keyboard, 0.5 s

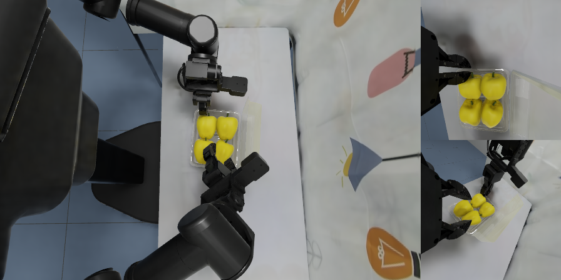R 23 742 96, 1 80 59, 68 43 -59, 61. L -28 840 269, -1 99 -12, -9 -12 -99, 9. Camera 889, -1 98 19, 100 1 0

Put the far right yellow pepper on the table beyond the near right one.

R> d8 f40 w23 k18 e8 l5 z25 L> x9
